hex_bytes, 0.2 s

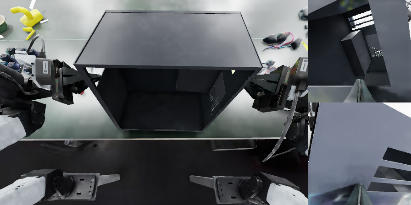R 211 269 202, -91 -5 40, 40 -29 87, 0. L -152 281 215, 98 -3 20, 20 23 -95, 0. Camera 554, 0 89 45, 100 0 0

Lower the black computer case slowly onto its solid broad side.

87B7E682284B80F87FFFF8387F27D88317FB778FFF
